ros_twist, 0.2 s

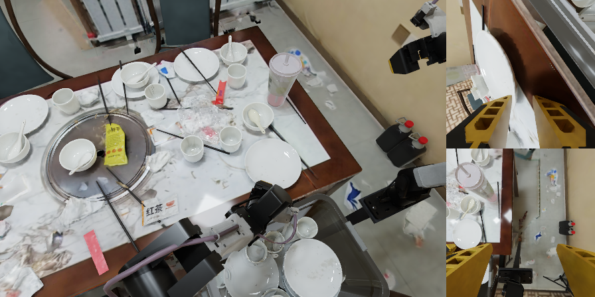R 270 -432 627, 49 1 -87, 1 -100 -1, 94. L 173 -10 334, 50 -48 -72, -51 50 -70, 30. Camera -9 201 1100, 43 -18 -88, -39 -92 0

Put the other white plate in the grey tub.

right_twist: {linear: {x: 0.000, y: 0.000, z: 0.000}, angular: {x: 0.00, y: 0.00, z: 0.00}}
right_gripper: {position: 0.094}
left_twist: {linear: {x: 0.033, y: -0.028, z: -0.007}, angular: {x: 0.00, y: 0.00, z: 0.00}}
left_gripper: {position: 0.031}
